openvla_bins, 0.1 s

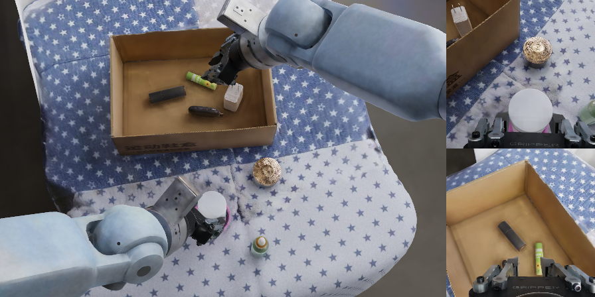R -27 -140 1093, -44 8 89, 42 -86 29, 29. L -19 106 1066, 35 -6 94, 72 66 -23, 49. Camera 1118, 0 -33 -94

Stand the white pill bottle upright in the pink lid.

128 130 124 128 128 128 71 128 128 128 128 128 128 98
